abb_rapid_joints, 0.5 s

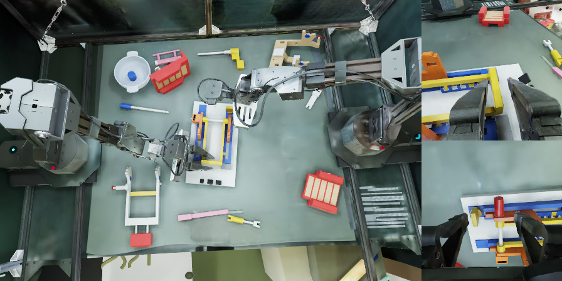R joints -12 9 16 -1 57 2, 82 -79 89, 4 12 -99, -98 22 -1, 61. L joints -3 21 53 11 -58 -4, -61 20 58, -22 -94 -28, -97 22 1, 25. Camera -204 20 861, 26 -1 -97, -6 -100 -1
T_ROB_R: MoveAbsJ [-12.4,9.2,16.1,-1.4,56.7,2.4], vmax, fine, tool0;
T_ROB_R: g_MoveTo 60.8;
T_ROB_L: MoveAbsJ [-3.2,20.7,53.2,10.8,-58.3,-3.5], vmax, fine, tool0;
T_ROB_L: g_MoveTo 25.1;

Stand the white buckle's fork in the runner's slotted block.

T_ROB_R: MoveAbsJ [-23.5,3.3,19.0,1.5,62.9,9.9], vmax, fine, tool0;
T_ROB_R: g_MoveTo 62.4;
T_ROB_L: MoveAbsJ [-0.7,7.2,48.2,16.5,-36.0,-9.1], vmax, fine, tool0;
T_ROB_L: g_MoveTo 26.2;
